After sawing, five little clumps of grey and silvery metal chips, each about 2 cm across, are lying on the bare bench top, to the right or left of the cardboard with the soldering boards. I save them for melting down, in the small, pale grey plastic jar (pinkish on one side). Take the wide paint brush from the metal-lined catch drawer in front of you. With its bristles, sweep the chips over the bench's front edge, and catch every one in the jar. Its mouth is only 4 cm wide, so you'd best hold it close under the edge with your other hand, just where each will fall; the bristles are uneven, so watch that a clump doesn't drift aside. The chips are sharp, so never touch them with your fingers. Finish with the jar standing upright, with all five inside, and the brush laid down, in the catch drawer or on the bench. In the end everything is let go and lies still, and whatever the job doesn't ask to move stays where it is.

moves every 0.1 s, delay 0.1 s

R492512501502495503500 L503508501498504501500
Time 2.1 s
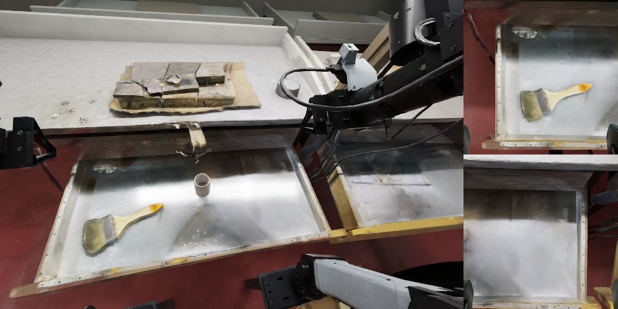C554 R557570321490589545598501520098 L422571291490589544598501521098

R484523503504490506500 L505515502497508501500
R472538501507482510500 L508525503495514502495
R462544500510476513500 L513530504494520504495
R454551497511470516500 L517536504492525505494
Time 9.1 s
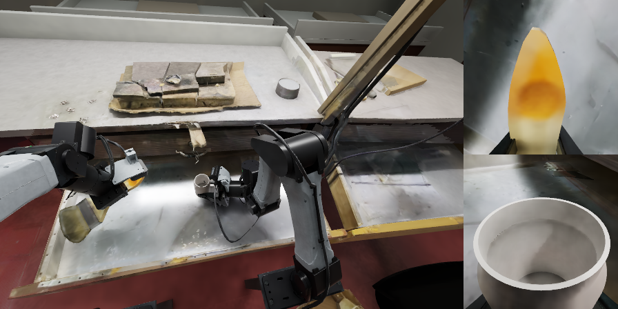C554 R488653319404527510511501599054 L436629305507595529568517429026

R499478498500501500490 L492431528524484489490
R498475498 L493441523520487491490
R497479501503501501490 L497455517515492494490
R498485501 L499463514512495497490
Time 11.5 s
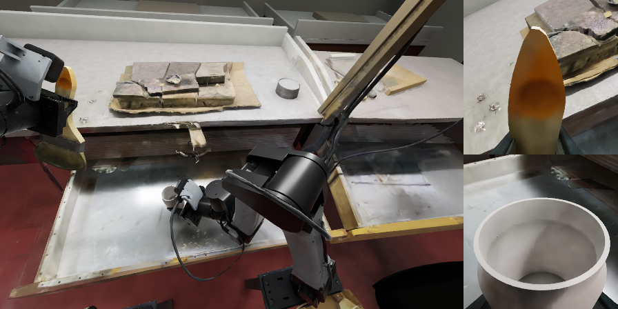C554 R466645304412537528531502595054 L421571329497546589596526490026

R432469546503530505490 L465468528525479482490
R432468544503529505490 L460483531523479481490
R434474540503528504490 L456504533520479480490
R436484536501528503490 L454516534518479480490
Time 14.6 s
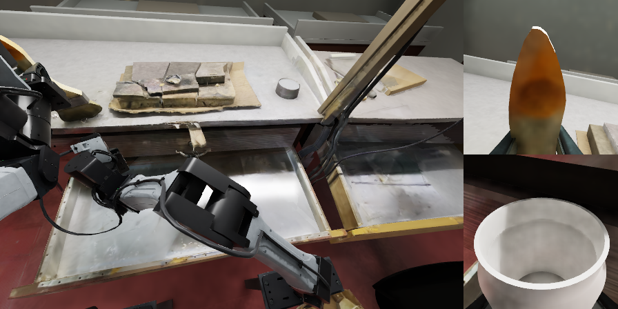C554 R412628333442533575579501561054 L404565339460487591591486538026

R497501499 L510514483
R497501499 L509512484
R498501499 L507511486498501499490
R498501499 L505511488
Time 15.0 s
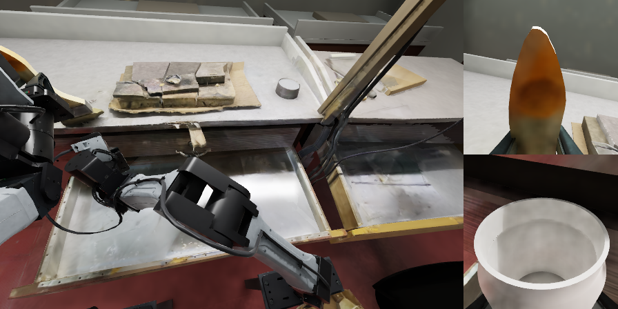C554 R411628333442533575579502561054 L408566333461487591592486538026

R499501499 L506512489
L506512489
L506513490497501499490
L503499495497501499490
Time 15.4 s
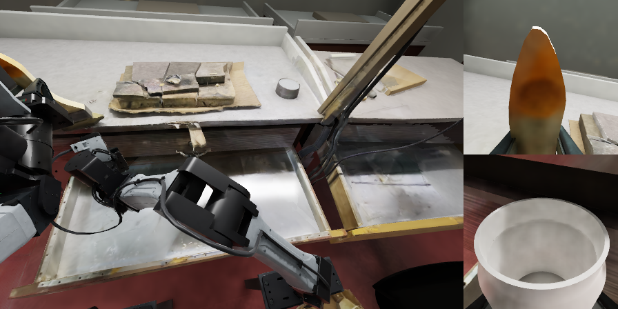C554 R411628333441533574579502562054 L410565328461485591592486537026

L500484501496500499490
L498467508
L496450513
R505500494 L489455532504501501490
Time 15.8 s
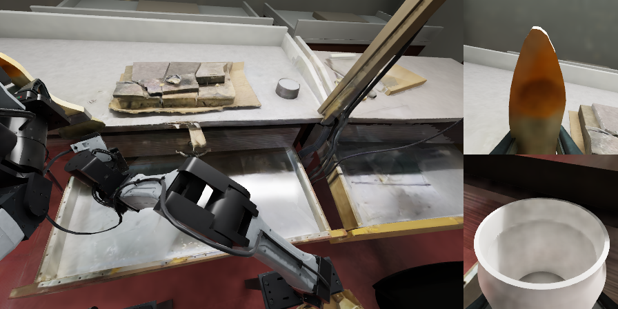C554 R411628333441533574578502562054 L410563328461493592592486538026

R511500487 L482467550505502502490
R512501495 L476491567501503500490
R511496507 L474504571498503499490
R504482508502500502490 L474498571500504500490
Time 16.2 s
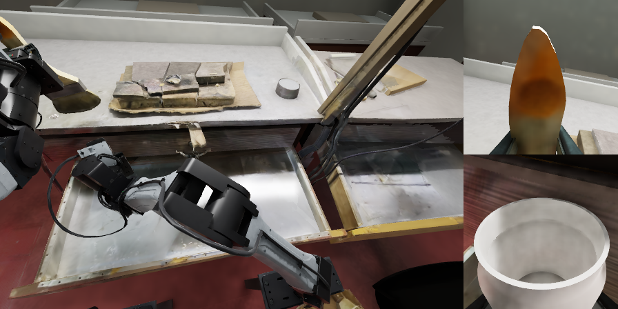C554 R413633332442536573578500562054 L406556344462492592592486536026

R503482505502500503490 L472492569502504501490
R501482502502500503490 L471494567501503500490
R500482499502500503490 L472499565500503500490
R500482499502500503490 L486510538501503500490
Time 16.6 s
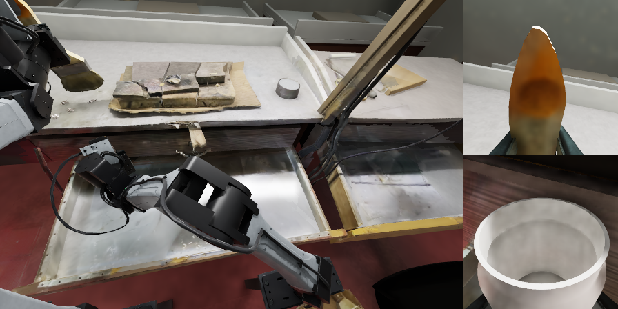C554 R414633333442536574579500562054 L398556366465493594593487534026

R500482499501500503490 L499519511502503500490
R500483499501500503490 L508523491501503500490
R500484499 L513532484499503499490
R500487498 L509517487
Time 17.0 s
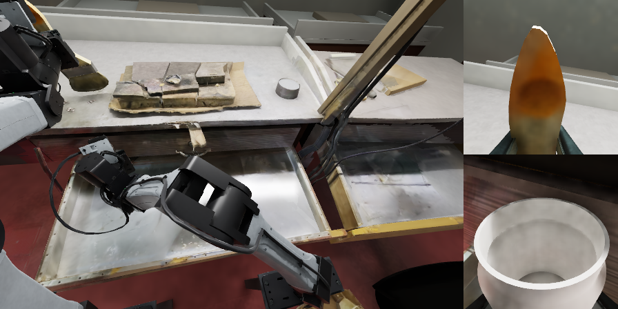C554 R414632334442534574579500562054 L397564370467493594594487532026

R501493499 L505499492
L503499498
R501504499 L502499500
R500504499 L502499500
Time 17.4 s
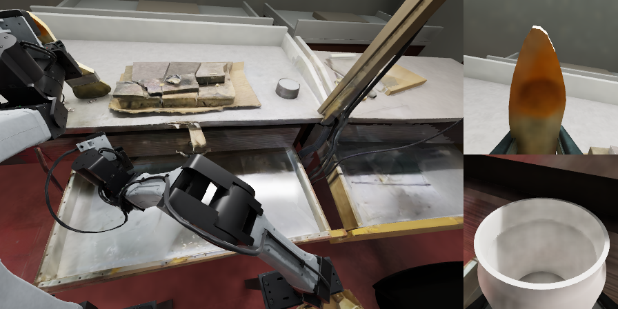C554 R414628334441533574579501562054 L398566368467493594594487532026

R500503499 L502498500
R500502500
R501503500
R501502500
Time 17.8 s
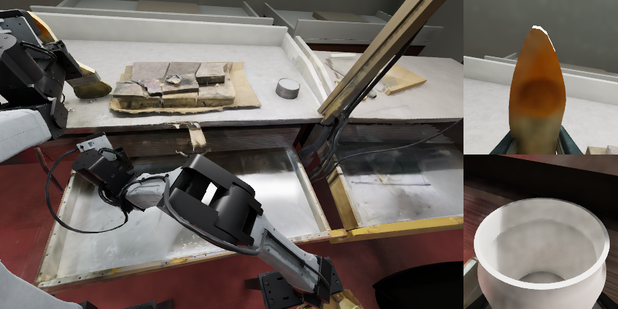C554 R414628334441533574579501562054 L399566368468493595594486530026

R500502500
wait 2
L500504496
L501509492
L503512487
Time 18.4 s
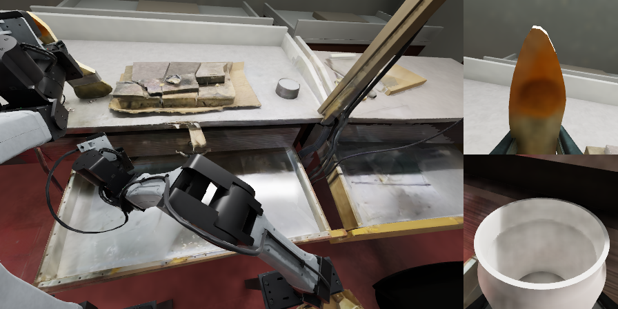C554 R414629334441533574579501562054 L399566367469491595594486530026

L504513484
L505511482
L505510480
L506509481
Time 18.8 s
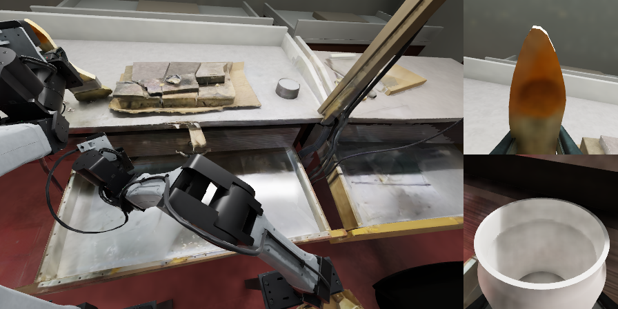C554 R414629334441533574579501562054 L402567361469490595594486530026

L506509482
L505509483497500499490
L506509483497500499490
L506509483
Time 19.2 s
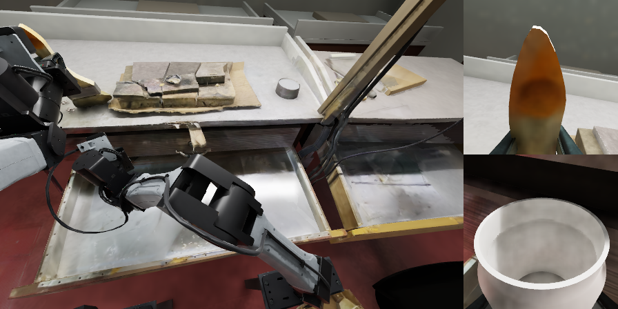C554 R414629334441533574579501562054 L404566353469490595595486529026

L506510483
L506510484
L507510484497500499490
L507509484
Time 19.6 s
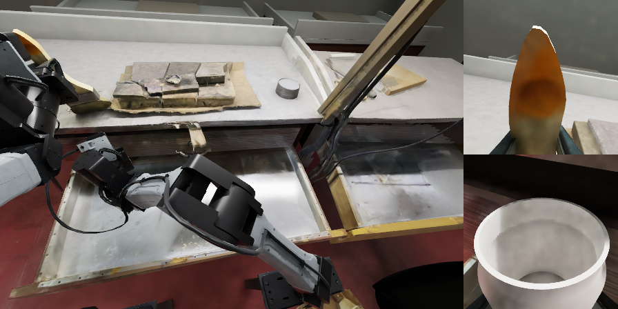C554 R414629334441533574579501562054 L407565346469490595595486529026

L507510484497500499490
L505509491
L503507497
L501510502497500499490
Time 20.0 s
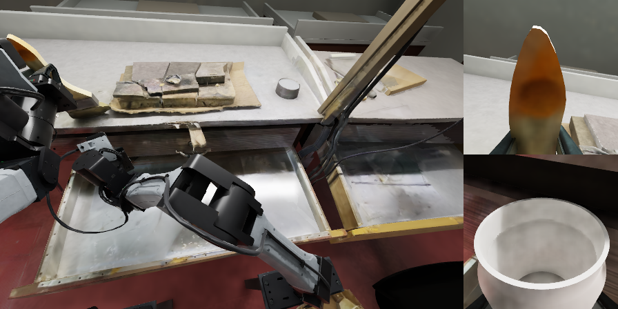C554 R414629334441533574579501562054 L409564341469489594595486529026

L500514504496500499490
L500514504496500499490
L500514504496500499490
L500513504496500499490
L500513504496500499490
L499513504496500499490
